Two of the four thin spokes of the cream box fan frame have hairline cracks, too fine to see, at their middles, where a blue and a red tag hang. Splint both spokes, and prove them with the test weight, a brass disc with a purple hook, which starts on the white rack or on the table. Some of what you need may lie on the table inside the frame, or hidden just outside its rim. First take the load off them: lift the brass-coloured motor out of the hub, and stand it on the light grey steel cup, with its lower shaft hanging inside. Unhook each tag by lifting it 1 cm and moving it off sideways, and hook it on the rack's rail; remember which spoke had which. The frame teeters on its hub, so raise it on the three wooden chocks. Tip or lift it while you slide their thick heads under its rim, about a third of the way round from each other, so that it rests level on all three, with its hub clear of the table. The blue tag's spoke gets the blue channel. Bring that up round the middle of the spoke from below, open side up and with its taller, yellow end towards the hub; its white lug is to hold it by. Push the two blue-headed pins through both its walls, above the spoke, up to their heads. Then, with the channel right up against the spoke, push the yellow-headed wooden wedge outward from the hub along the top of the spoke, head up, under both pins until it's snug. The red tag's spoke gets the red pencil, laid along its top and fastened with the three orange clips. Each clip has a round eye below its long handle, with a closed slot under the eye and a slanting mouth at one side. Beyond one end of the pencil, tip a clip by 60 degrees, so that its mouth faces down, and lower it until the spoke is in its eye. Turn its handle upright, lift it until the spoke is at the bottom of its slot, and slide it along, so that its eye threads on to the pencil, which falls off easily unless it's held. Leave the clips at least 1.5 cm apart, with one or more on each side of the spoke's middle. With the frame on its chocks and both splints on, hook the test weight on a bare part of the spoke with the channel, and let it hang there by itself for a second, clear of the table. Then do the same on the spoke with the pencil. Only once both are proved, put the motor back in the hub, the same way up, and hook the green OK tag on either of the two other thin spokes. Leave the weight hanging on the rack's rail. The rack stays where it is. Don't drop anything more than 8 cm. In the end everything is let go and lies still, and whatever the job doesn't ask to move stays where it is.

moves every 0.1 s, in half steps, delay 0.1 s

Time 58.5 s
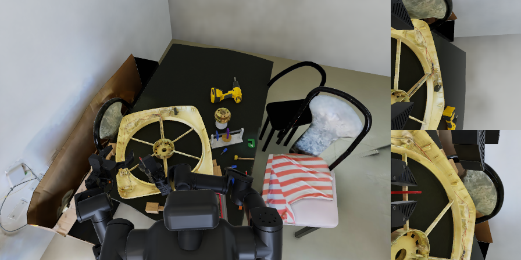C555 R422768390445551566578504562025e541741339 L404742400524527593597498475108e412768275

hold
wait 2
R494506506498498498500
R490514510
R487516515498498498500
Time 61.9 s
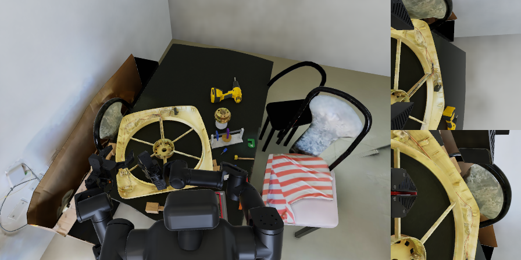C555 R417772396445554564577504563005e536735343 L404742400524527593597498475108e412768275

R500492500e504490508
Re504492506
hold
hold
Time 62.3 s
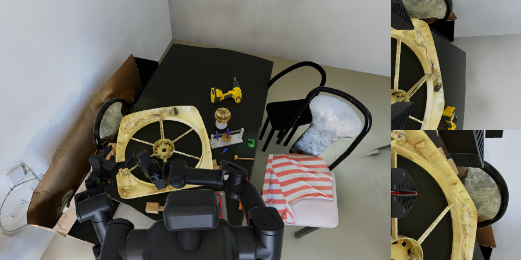C555 R416771396445553564577504564005e536734344 L404742400524527593597498475108e412768275

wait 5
R500502500
hold
R502502498
R504500496
R506500492
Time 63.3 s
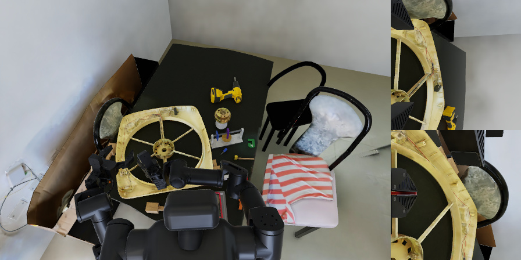C555 R417771396445553564577503563005e537734344 L404742400524527593597498475108e412768275

R507502488
R504502490e510490508
R506502490e510490508
R508498492
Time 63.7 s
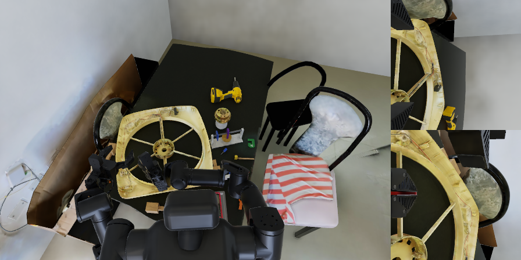C555 R418771394445553564577504563005e538734344 L404742400524527593597498475108e412768275

R506498494
R506500492
R509500488
R504502490
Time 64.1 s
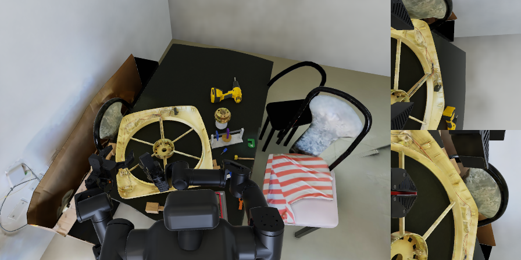C555 R420771393445553564577503563005e540733345 L404742400524527593597498475108e412768275

R504502490
R509500488
R506500490
R502502496e504492506
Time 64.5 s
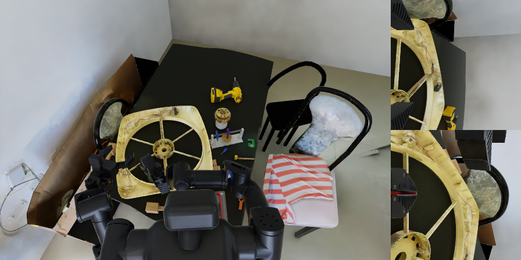C555 R421771391445553564577503564005e541734345 L404742400524527593597498475108e412768275

Re502492506
hold
hold
hold
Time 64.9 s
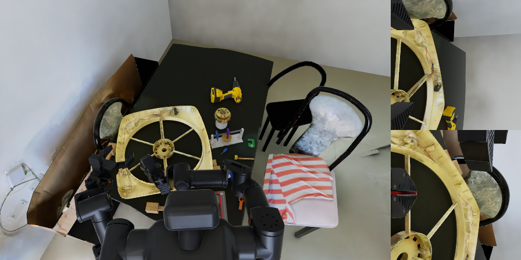C555 R421771391445553564577503564005e542733345 L404742400524527593597498475108e412768275

R502480498
R504462496
R516428501
R532408505500502502496
R555406522502506502496
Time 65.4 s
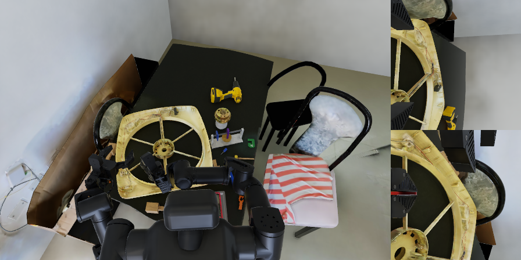C555 R425760390446554564578504563005e545729348 L404742400524527593597498475108e412768275

R571416529502508500496
R577442531502508500496
R567458527504506502496
R567474525502508500496
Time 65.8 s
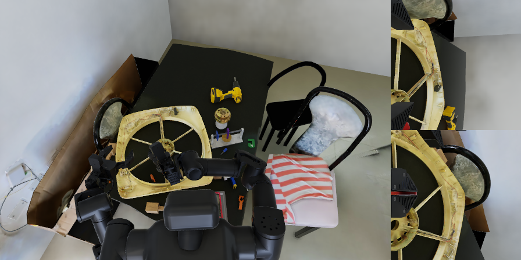C555 R440748396449553567581503559005e555724350 L404742400524527593597498475108e412768275

R539484516e534482504
R541488518502504500496e536484502
R555492520502504500496
R569492525500506500496
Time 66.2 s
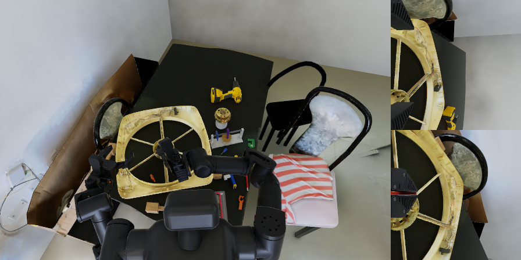C555 R449745399452553570583503556005e562722350 L404742400524527593597498475108e412768275

R543492516
R543496516500504500496
R555498518500504500496
R571500525502506500496
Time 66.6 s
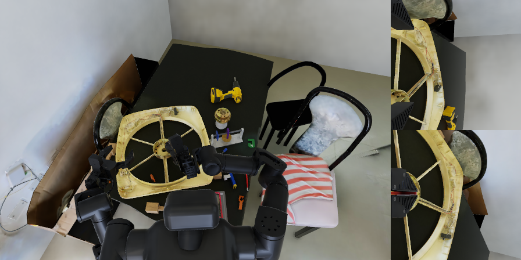C555 R461744404455553572585502552005e572720348 L404742400524527593597498475108e412768275

R545500516
R543500516500504500496
R555498518500506500496
R571500527500508500496
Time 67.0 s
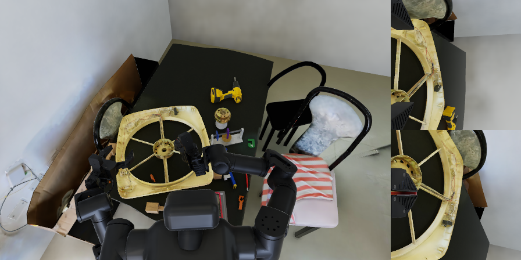C555 R473744408458553574587502549005e581719345 L404742400524527593597498475108e412768275

R543500516
R545498516500504500496
R555498518500506500496
R571500525502508500496
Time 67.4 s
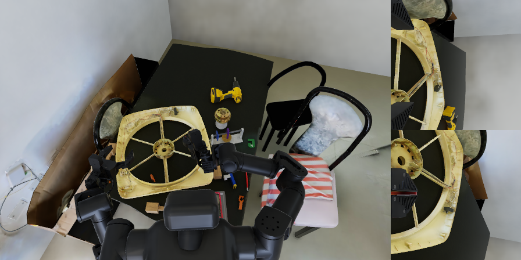C555 R484745412461553575589501545005e589717341 L404742400524527593597498475108e412768275

R543500514
R543500516500504500496
R553498520500504500496
R571498527502508500496
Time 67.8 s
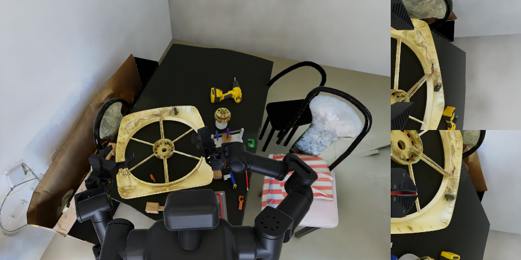C555 R494745416463552577590501543005e596715337 L404742400524527593597498475108e412768275

R547500516
R545500516500504500496
R555500520500504500496
R573498527500508500496
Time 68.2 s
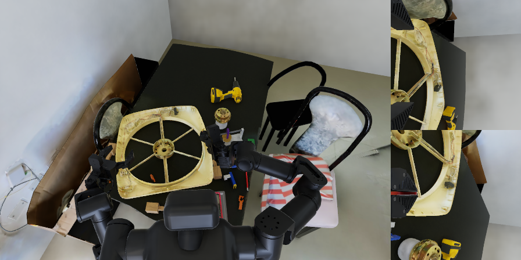C555 R503745419465552578592501540005e601713332 L404742400524527593597498475108e412768275

R547500518
R545500518502506500496
R557502523502506500496
R573502527500508500496
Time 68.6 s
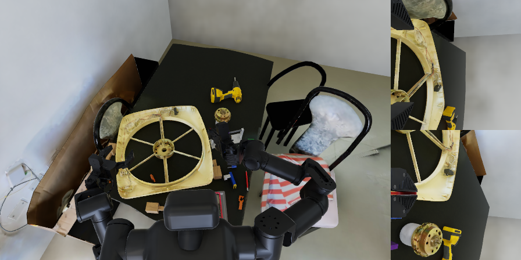C555 R516745424469551580593501536005e607710327 L404742400524527593597498475108e412768275

R547498518
R547500518500504500496
R557502523500504500496
R577502529502510498496
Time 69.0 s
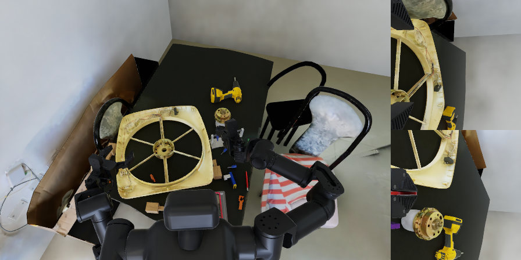C555 R527745428472552581594501533005e611707323 L404742400524527593597498475108e412768275

R547500518502506500496
R545506516500504500496
R557510523500506500496
R575512529502508500496
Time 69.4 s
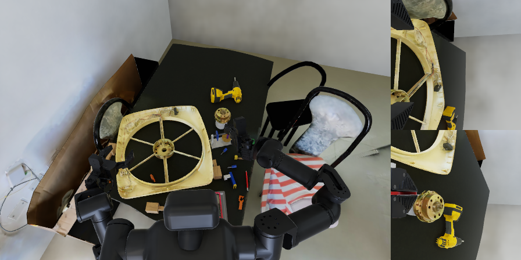C555 R538746432475551582596500529005e613705319 L404742400524527593597498475108e412768275

R547508518
R543516514500506500496
R539520516
R545524516498504498496
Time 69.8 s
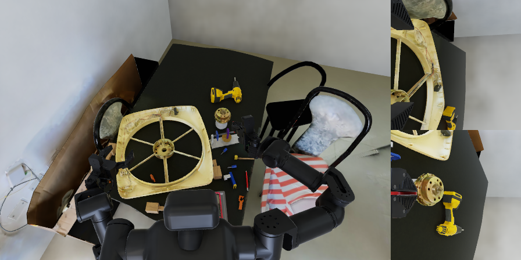C555 R547748436477550584597500526005e615704316 L404742400524527593597498475108e412768275

R538520512498504498496
R526514509
R518518505500502500496
R510520502
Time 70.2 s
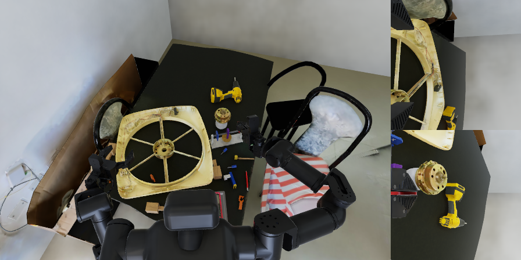C555 R553751438479550584597500524005e616704315 L404742400524527593597498475108e412768275

R504522500
R502518500
R502516500
R500518500
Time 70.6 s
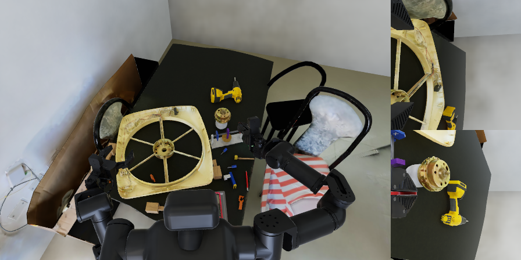C555 R554754438480550584597500523005e616705315 L404742400524527593597498475108e412768275

R500516502
R498510500
R498504500
hold
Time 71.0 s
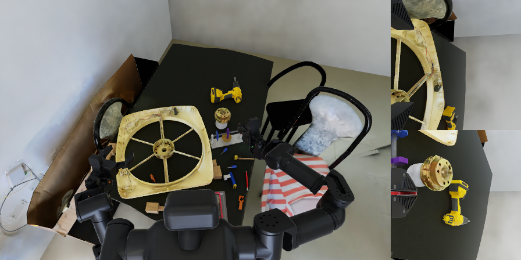C555 R554756438480551584597500523005e615706315 L404742400524527593597498475108e412768275

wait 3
R500504498
R500506496
R500506496
R500506498
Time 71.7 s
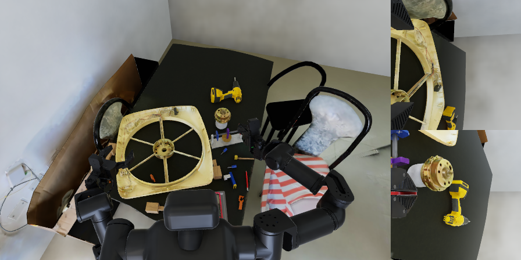C555 R554757438480550584597500524005e615706315 L404742400524527593597498475108e412768275

R500508498
R500510498
R500512498
R500514498
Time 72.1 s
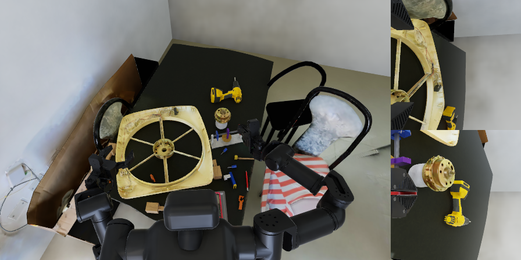C555 R554758438480550584597500524005e615706314 L404742400524527593597498475108e412768275

R500518498
R500520496
R500500500500500500496
hold
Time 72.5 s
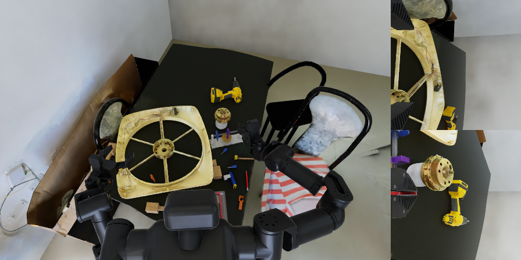C555 R554758439480549585597500524005e615707314 L404742400524527593597498475108e412768275

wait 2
R500500494
R502496490
R502494490
R504496490
